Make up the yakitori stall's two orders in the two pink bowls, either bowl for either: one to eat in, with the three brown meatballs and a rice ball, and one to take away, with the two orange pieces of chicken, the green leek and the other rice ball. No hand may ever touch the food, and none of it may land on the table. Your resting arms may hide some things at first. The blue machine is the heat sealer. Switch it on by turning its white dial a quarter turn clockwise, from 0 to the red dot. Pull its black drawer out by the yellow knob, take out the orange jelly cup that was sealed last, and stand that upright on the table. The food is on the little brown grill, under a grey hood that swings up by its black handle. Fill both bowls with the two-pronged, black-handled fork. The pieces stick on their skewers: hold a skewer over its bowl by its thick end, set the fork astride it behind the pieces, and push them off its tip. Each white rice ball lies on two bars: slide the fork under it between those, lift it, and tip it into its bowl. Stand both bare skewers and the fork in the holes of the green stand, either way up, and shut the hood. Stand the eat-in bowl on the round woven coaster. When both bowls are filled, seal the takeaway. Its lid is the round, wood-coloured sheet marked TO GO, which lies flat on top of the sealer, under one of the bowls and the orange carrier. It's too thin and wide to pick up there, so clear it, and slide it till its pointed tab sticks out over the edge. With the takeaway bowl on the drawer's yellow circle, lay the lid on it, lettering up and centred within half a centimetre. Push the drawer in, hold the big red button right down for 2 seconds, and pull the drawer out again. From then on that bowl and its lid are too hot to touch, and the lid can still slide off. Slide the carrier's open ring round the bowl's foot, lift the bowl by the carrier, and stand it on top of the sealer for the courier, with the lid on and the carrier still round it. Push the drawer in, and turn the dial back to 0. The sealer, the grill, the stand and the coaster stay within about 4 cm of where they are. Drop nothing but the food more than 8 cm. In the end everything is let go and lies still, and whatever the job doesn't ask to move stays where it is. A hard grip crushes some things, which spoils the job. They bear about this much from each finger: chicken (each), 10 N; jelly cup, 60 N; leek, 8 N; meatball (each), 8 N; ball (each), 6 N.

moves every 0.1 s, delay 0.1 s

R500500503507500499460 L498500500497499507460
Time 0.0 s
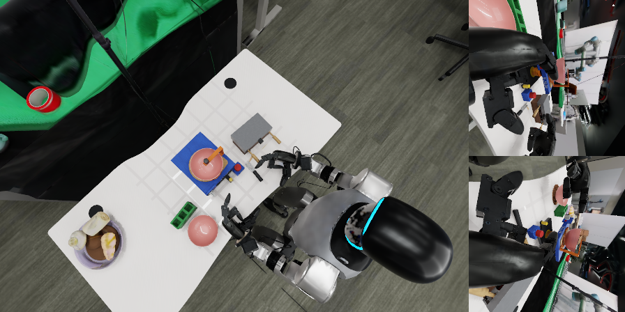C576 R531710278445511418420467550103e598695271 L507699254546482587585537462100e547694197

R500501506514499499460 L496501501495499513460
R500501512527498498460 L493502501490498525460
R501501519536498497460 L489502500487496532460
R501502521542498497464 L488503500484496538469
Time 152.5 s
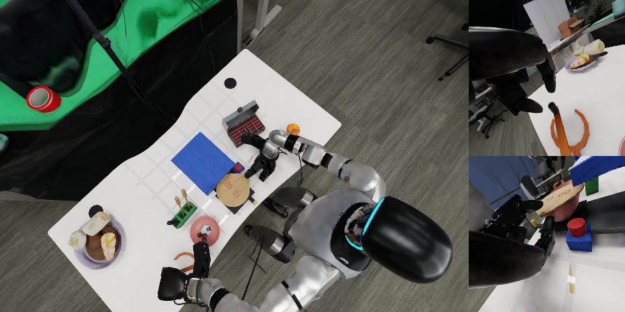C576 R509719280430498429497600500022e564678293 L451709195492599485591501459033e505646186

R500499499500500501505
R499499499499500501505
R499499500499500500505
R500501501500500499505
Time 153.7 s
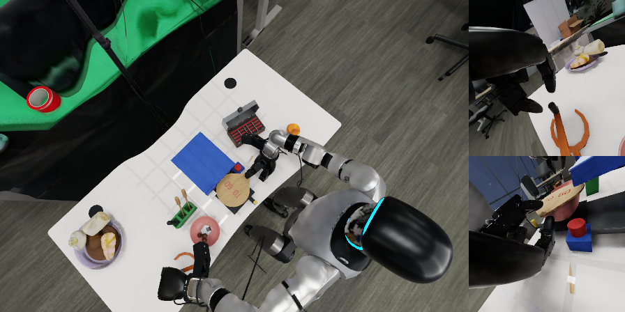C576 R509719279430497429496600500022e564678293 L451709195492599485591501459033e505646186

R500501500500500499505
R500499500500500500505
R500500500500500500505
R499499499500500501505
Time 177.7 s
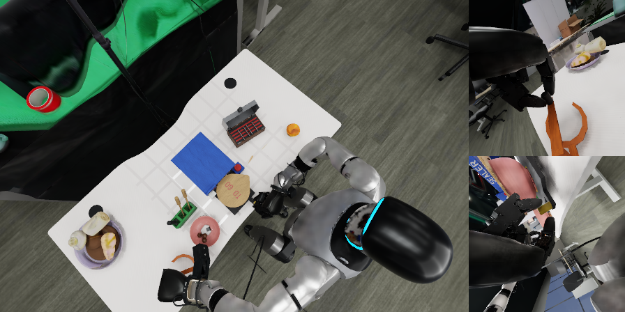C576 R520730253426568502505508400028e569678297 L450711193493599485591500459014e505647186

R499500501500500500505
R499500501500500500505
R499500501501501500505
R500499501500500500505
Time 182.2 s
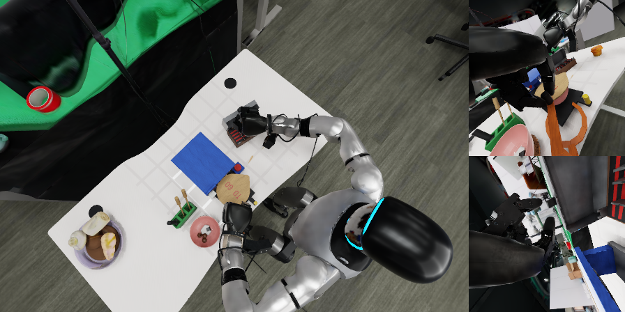C576 R505701337465547581410508457028e574662308 L502710244486598511446501416014e503648189

L502499500
hold
hold
hold
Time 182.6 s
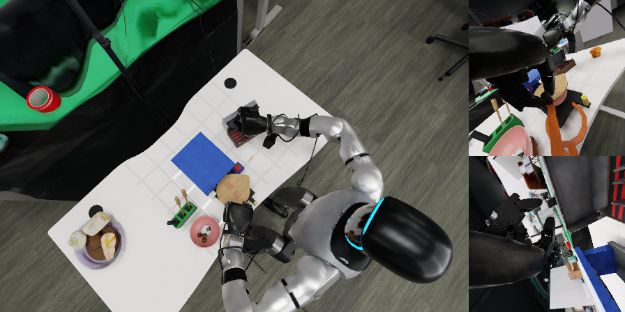C576 R505701337465547581410508456028e572663307 L503709244487598511445502416014e503648189

R497505508 L498502505
R494510517 L497503510
R494513522500502499500 L494504514500499501490
R499512525500503498500 L492503515
R503508518500503498470 L491502518
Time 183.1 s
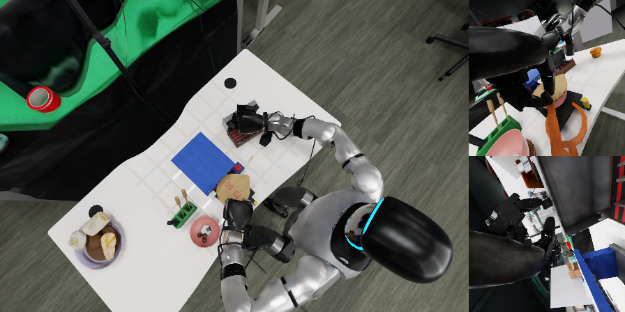C576 R502704342464547581410507456028e568666304 L503711248488599511445503416014e502650192

R505505511500502498470 L491500520
R503502504500500499482 L491499522
R501502500500499499489 L492499522
R501502500500499499489 L491498522
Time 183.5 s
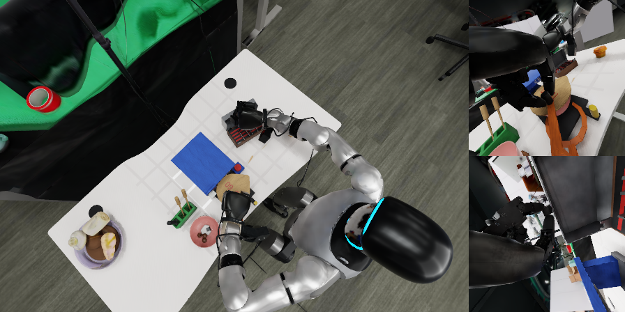C576 R502704345466547581410507458015e565667302 L501712255487599511445502416014e500652197

R501502499500499499489 L491498521
R507501491 L492498520
R512501482499498499490 L492497518
R516502474499497500490 L493497516
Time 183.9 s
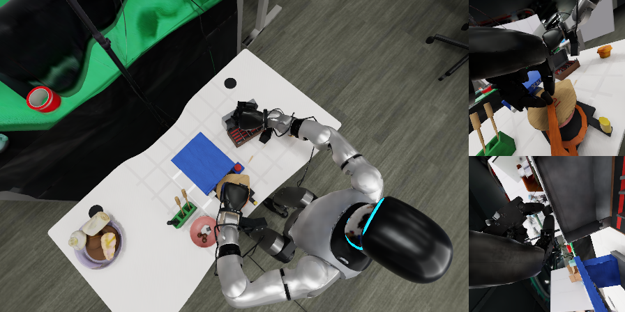C576 R504704342465548581410506458014e568666304 L500712262487599511445502416014e499654202

R518504471499497500490 L493497514
R519507470499497500490 L494497509
R518508471499497500500 L495497505
R517509477 L497492503
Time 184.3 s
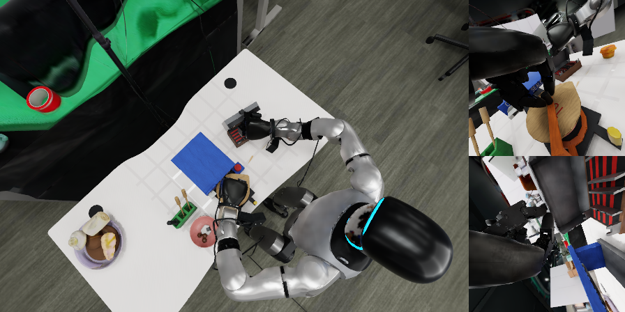C576 R510707331463551578412506454000e577665307 L499712265487599511446502416014e499655205

R518512480501499501500 L497488503
R500500500500500500500 L500500500500500500490
R500500500 L500500500
R501501502 L498500501
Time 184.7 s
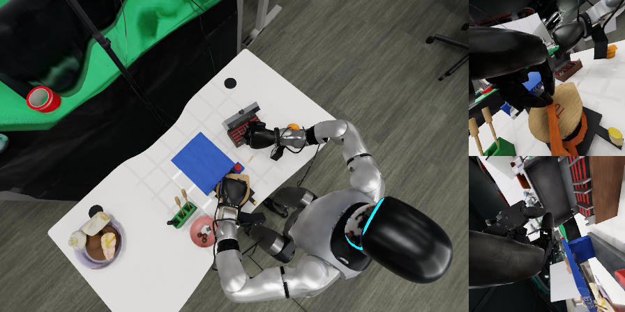C576 R512709328462550578412506453000e580666307 L499711264488599510446503416014e499654205

R502503495 L496498500
L497498501
L497498501
L497498502
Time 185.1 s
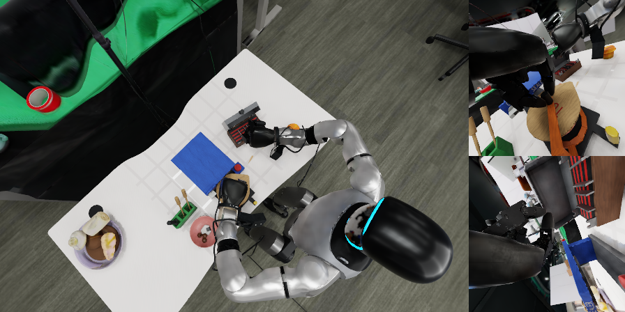C576 R512709327463551578412506454000e579666307 L499711264489599510446502416014e499654205

L497498502
L497498501
L498499501
hold
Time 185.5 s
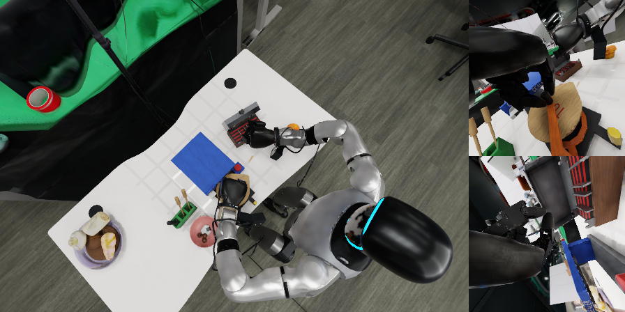C576 R513710327463551578412506453000e580667307 L498711264488599510446502416014e499654205

hold
hold
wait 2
R496493506500499500533 L499500503500499500490
R492487513500499500533 L498500505501498500490
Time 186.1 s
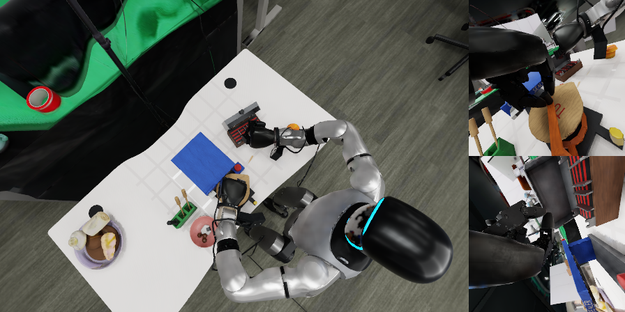C576 R512709327462550578412506453003e579666307 L498711265487599510446502416014e499654205

R489482519500500500528 L497500504
R490480524501502500519 L498499502
R490485525501502500513 L500495501
R490490525501502500510 L501491501
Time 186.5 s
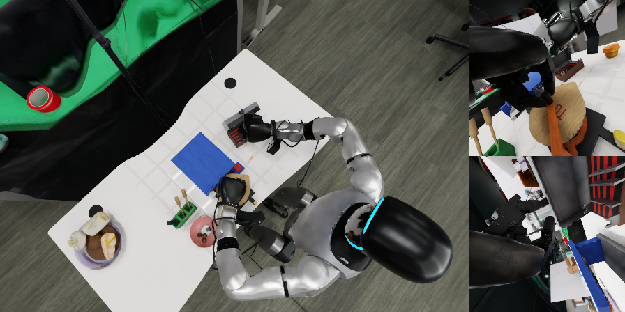C576 R508703333461549578413506452024e576664308 L497711265486599510447502415014e499654205

R492498523500502500508 L501487501
R494502522500502500506 L501486502
R496504519500501500506 L502491501
R497503518500502500505 L502495501
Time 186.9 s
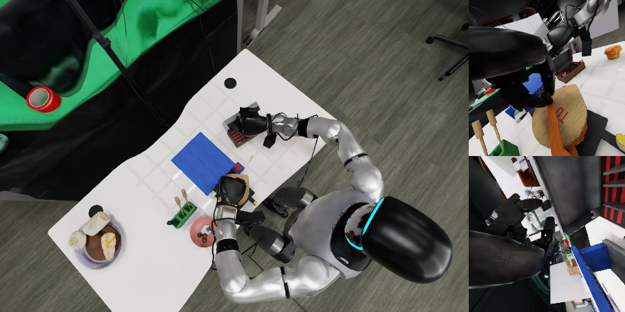C576 R505704338461549578413506452026e572665306 L497708265486599510447501415014e499652205

R499500512500502500505 L501496502
R501498508500502500505 L500497502
R502498504500501500505 L500497502
R501498504499501500505 L500497502
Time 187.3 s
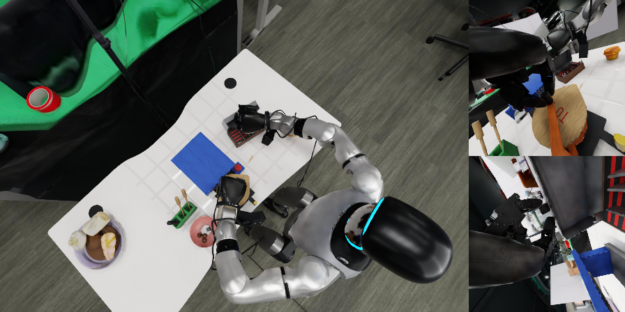C576 R504705341461549578412506452027e569666305 L497708265487599510447501415014e499652204

R501498504499501500505 L500497501
R502498504500501500505
R501498503500501500505
R501499502501500500505
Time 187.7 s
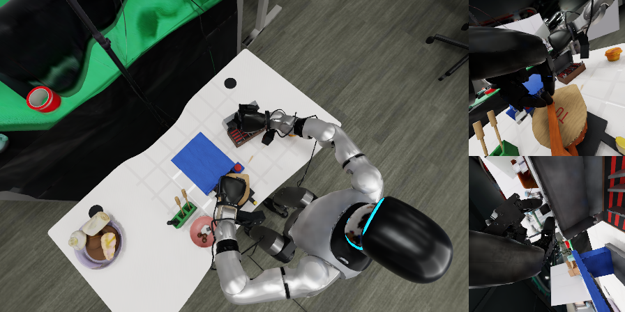C576 R504705341461550578412505453027e569666305 L497707265487599511448502415014e499652204

R501499503501500500505
R501499502501500500505
R500499501500500500505
R500500500500500500505
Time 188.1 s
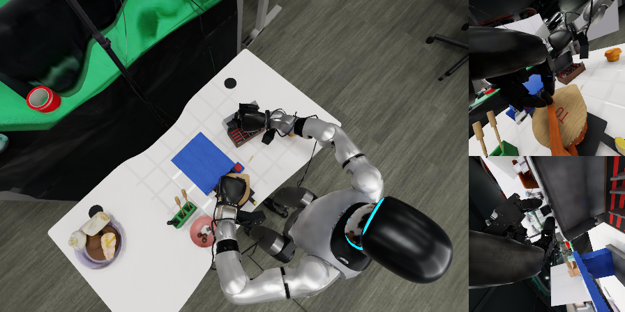C576 R504704341461549578412506453027e569666305 L497707265487599511447502415014e499652204

R500500500500500500505
R501500500500500500505
R500500500500500500505
R501501501497501503505
R502501503494502505505
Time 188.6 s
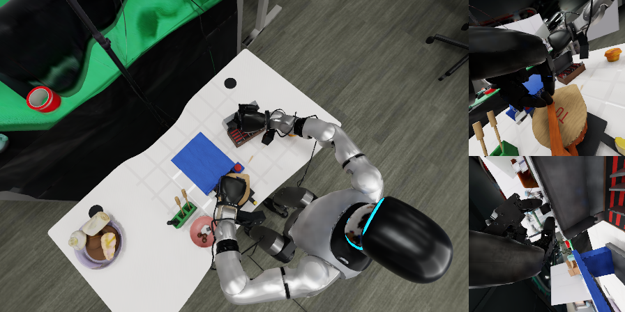C576 R504704342461549578412505453027e569666304 L497707265487599511447502415014e499652204

R502502502492502507505
R500502499491501507505
R499503497494500505505
R498503496496500503505
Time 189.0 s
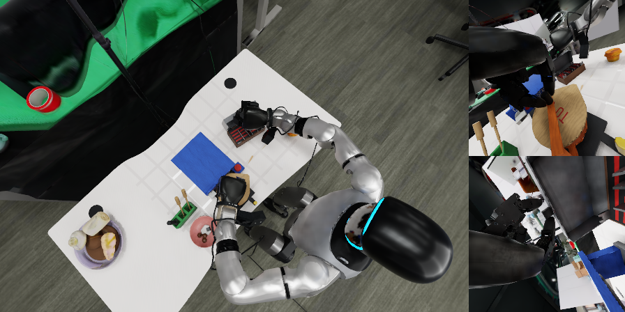C576 R505704343459552575411495455027e569667304 L497707265487599511447502415014e499652204

R498503496498500501471
R498503496499499501471
R499503497499500500483
R500503499499501500489
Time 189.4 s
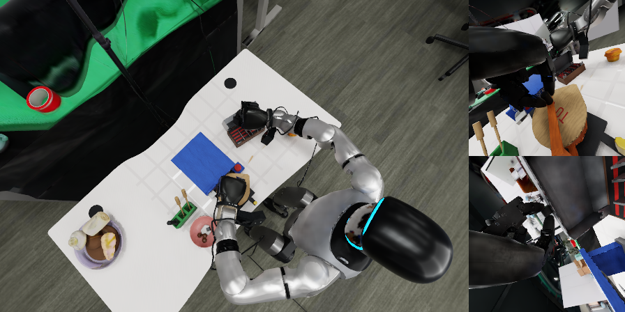C576 R504704342457552574412493454015e569667304 L497707265487599511447502415014e499652204

R500503499499501500489
R500503499499500500489
R506503490498500499490
R512503481497500499490
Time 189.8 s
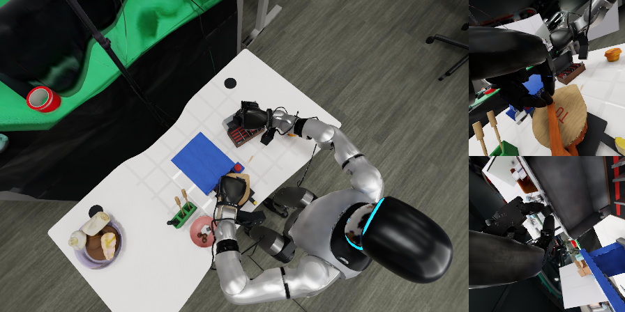C576 R504704342458552574411492455015e571667305 L497707265487599511447502415014e499652204

R516506472496499498490
R518507470497498498490
R518510472498499498490
R518512473498499499490
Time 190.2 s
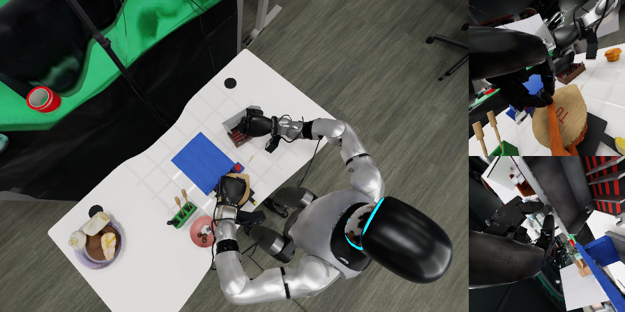C576 R510707332459557572411491456016e578667307 L497707265487599511447502415014e499652204

R516515477498499499490
R515517479
R513518484499499500490
R512521486
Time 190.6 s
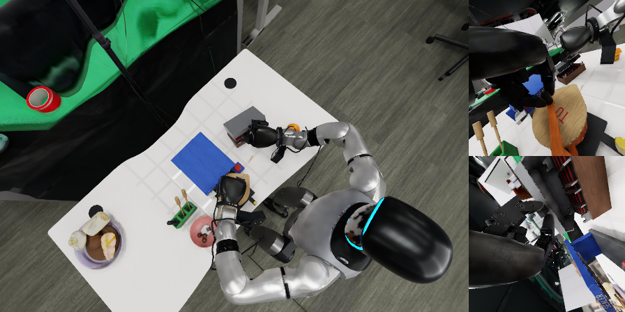C576 R515713325460559570411491456017e582670306 L497707265487599511447502415014e499652204

R509522489498500499490
R507521491
R505519494
R504518495499500499490
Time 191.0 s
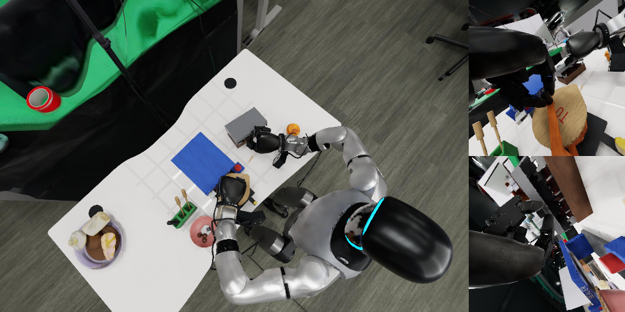C576 R518720321460561568411490456017e583674304 L497707265487599511447502415014e499652204

R502511498
R501504500
hold
hold
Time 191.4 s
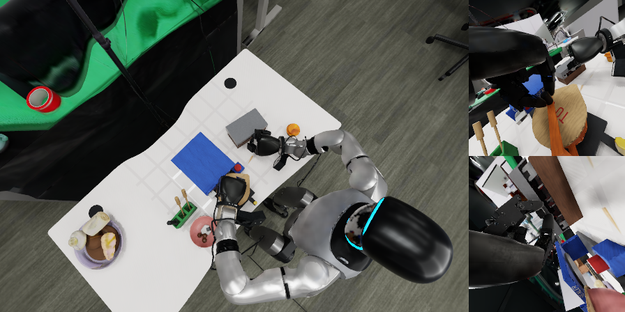C576 R518723320460562568411490456017e583676303 L497707265487599511447502415014e499652204

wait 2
R504500498500498500490
R508500494500495500490
R512500492501494500490
R515501489501492499490
R515501489501491499490
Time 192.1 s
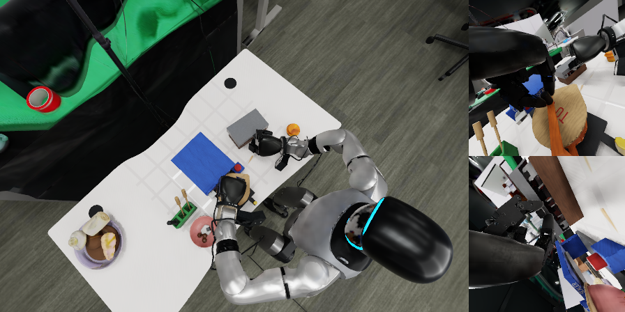C576 R521723319458562567412490454017e585675303 L497707265487599511447502415014e499652204

R515502487500491499490
R510502490500493499490
R507502492500495499490
R504502494500496499490
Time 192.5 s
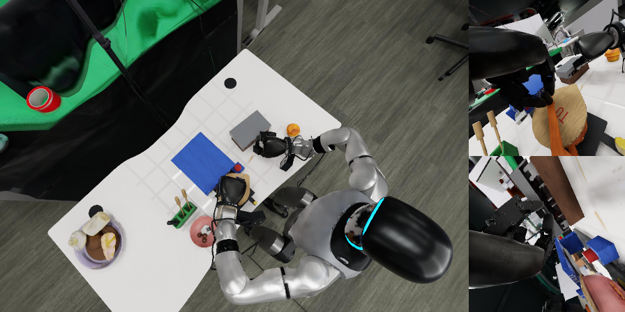C576 R523722318455561565414490450017e587674304 L497707265487599511447502415014e499652204

R504502494500496499490
R504502494500496499490
R504502494500496499490
R504502494500496499490
R504502494500496500490
R502505497500496500490 L506499494
R501507499500496499490 L512497489
R501507499 L517496485
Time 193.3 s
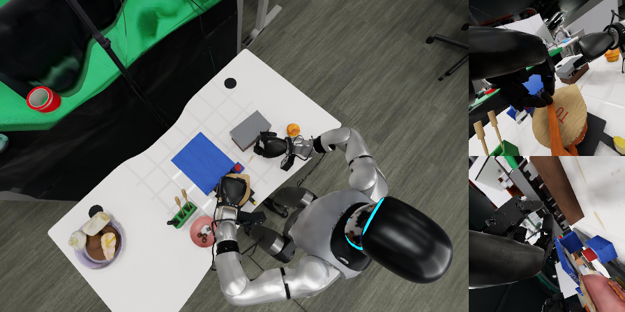C576 R524723317453561564416490447017e587674304 L499706264487599511448503415014e499651202

R500505498 L520496484
R499502499499500500519 L515486489
R499502498499500500519 L510477494
R499502498499500500515 L505470500
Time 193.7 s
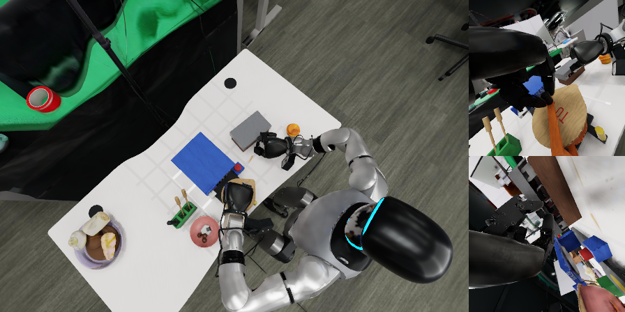C576 R524724318454562564415491448020e587675304 L503701260486598511448502415014e500648197

R499499496500498501510 L504468503500500499490
R504492489500498501508 L499465510500497499490
R509485482500499501507 L495463516499493499490
R512484471501491499512 L490462522499491498490
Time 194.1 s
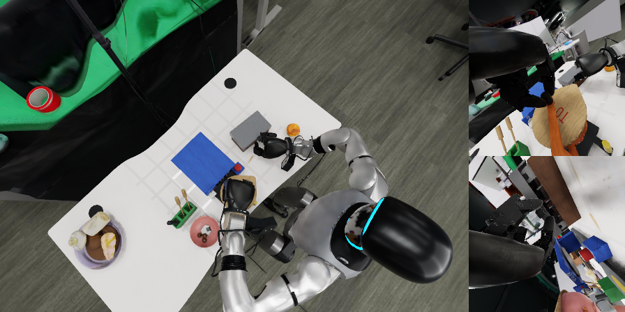C576 R525722315453562563416490447025e588674304 L502688263485598511450502413014e500642197

R512487465502484498511 L486463524500490498490
R510492447503472496510 L477469526500487498490
R507494434504463496508 L471473528500484499490e496501523
R507499424505457494506 L463481529501481499490e496504527
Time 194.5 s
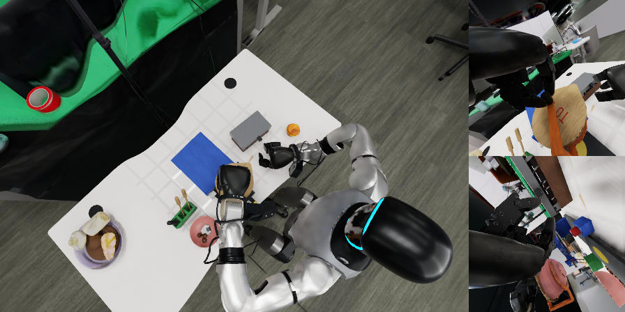C576 R527718299439562549433493426031e590670306 L497677272485599507461501408014e499639204

R508503421505456493506 L457483528502479500490
R507507421506457493505 L453490526501479500490
R505509419505458493505 L453493526501480500490
R502513428505466493505 L455503524501482500490
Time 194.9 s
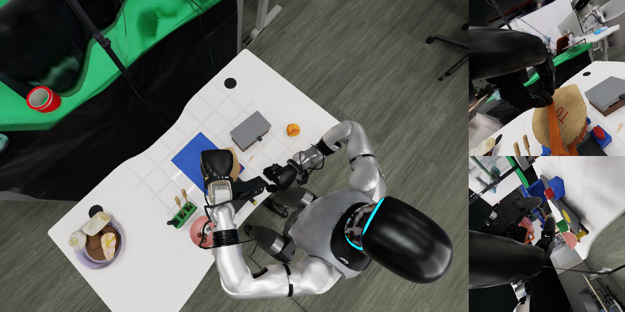C576 R527718272425563518478502402031e584669306 L484673283485599505482502402014e499641215

R500516441505474494505 L457511520500484501490
R498516459505484495505 L464516513500487501490
R497514474505491497505 L470517507500489502490
R499509486503496498505 L480518500500493502490
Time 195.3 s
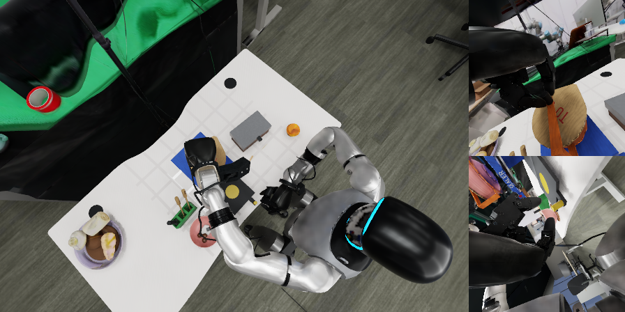C576 R525722256426567504500507400031e574672303 L474677290485599504495503400014e500644225

R501505494502498499505 L488519497499496502490
R503502497500498499505 L493516497499498502490
R503501496500498499505 L496513498
R503500496499498500505 L496513498
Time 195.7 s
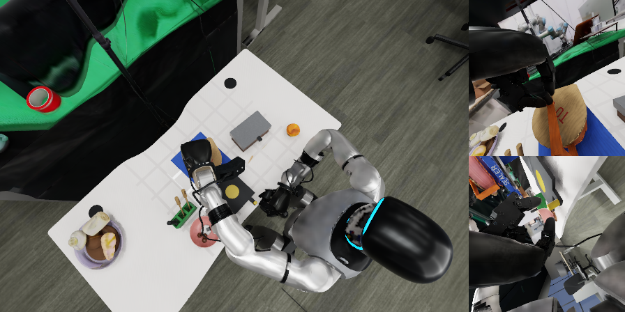C576 R525724255426567505502509400032e572673302 L472683290485599504498504400014e501647228

R503500495499498500505 L496514498
R502499496499499500505e493497500 L496511498498499502490
R502500497499499500505e494496500 L495507497498499502490
R502500498499500499505 L496504497
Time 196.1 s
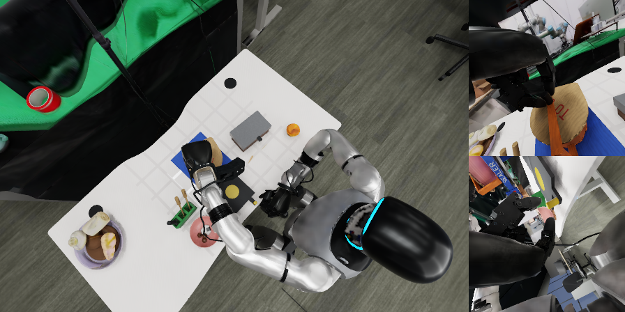C576 R525724254426567503504509401032e572673302 L471686290485599504499504400014e502649228

R501501500500501499505 L497504497
R500500500500500500505 L498504498498500501527
R499500501500500500505 L498504498498500501527
R499500500500500500505 L497503498499499501520
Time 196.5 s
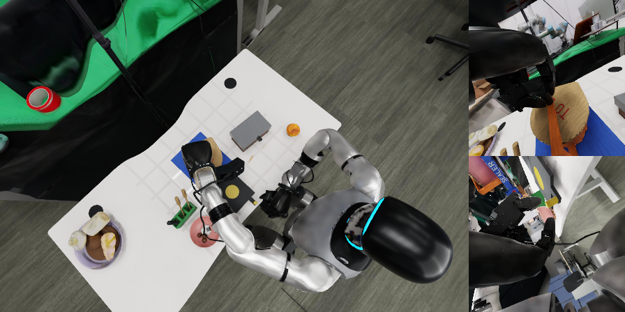C576 R526724254426567503504509400032e571672302 L471686290484599503499503400023e502649228

R499500501501500500505 L499502498499499501514
R499500501501500500505 L499501499499500501510
R500500501500500500505 L500500500500500500508
R500500500500500500505 L500500500500500500506
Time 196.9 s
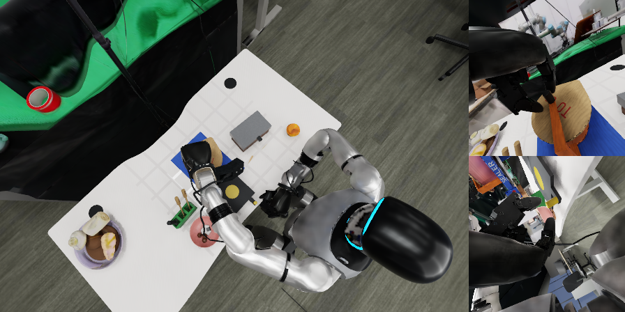C576 R526724254426568503504509400032e571672302 L470687290483599503499502400031e502649228

R500500500500500500505 L500499500500500500505
R500500500500500500505 L500499500500500500505
R500500500500500500505 L500499500500500500505
R500500500500500500505 L501500500500500500505
R500500500500500500505
R500500500500500500505
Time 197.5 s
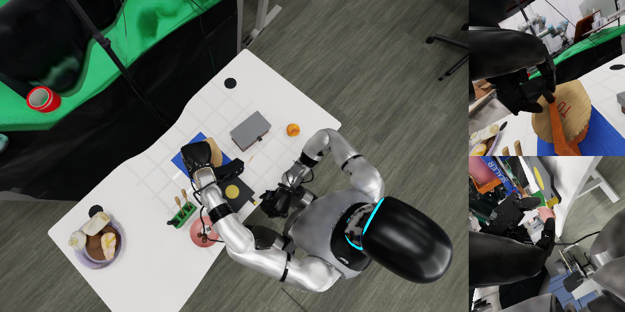C576 R526724254426567503504509400032e571672302 L471687290483599503499502400032e502649228

R500500500500500500505
R500500500500500500505
R500500500500500500505
R500500500500500500505
R500500500500500500505
R492506500500500500505
R485513501499499500505
R481516502499500500505
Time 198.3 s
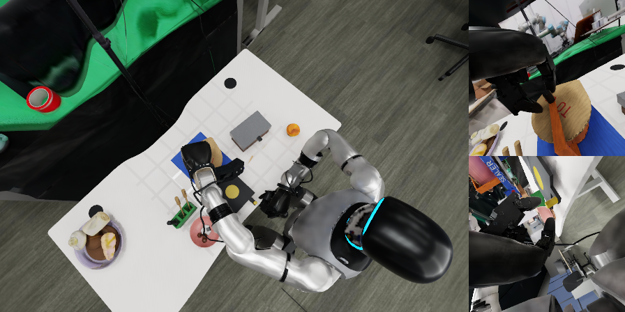C576 R524726253426567502505508400032e569673301 L471687289483599503499502400032e502649228

R482515504500501500505
R488509504500501500505
R494504503500501500505
R498501502500501500466
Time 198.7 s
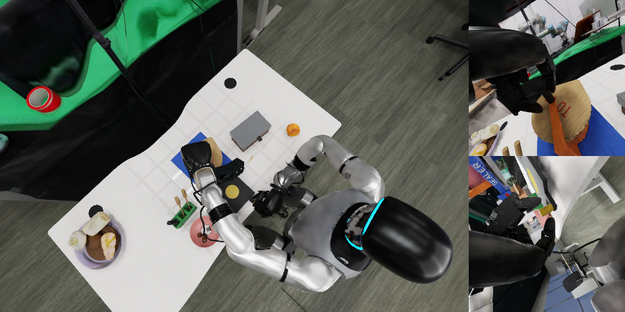C576 R519730254426567502505509400032e567676298 L471687289483599503499502400032e502649228

R499500500500501500466
R499500499500500500479
R499499499500500500491
R499499499500500500490
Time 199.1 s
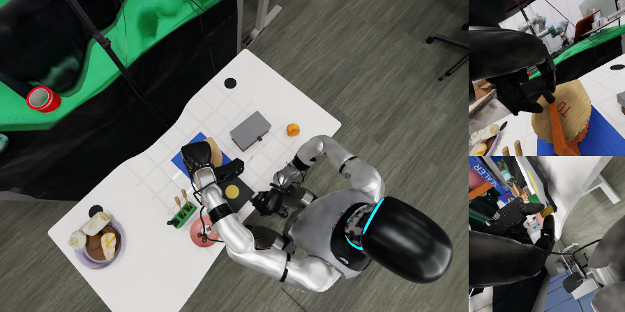C576 R519730254426567503504509400013e567676297 L471687289483599502499502400032e502649228

R499499499500500500490
R499499499
R500500499
R491500507499504501490
R483499515499507501490
R475500523500510501490
R472500526500512501490
R469500529501513501490
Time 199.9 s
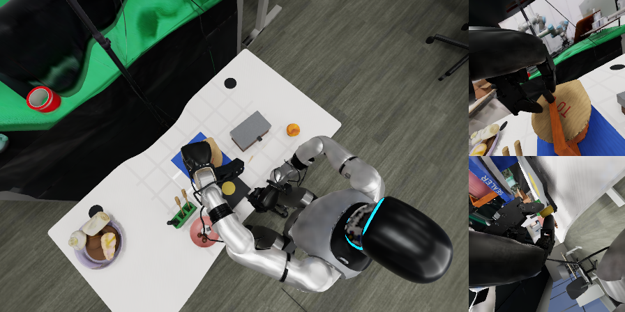C576 R513730260426566508496508400014e566676296 L471687289483599502499502400032e502649228

R469500529501513501490
R469499530501513501490
R470499530500513501490
R472499528500512501490
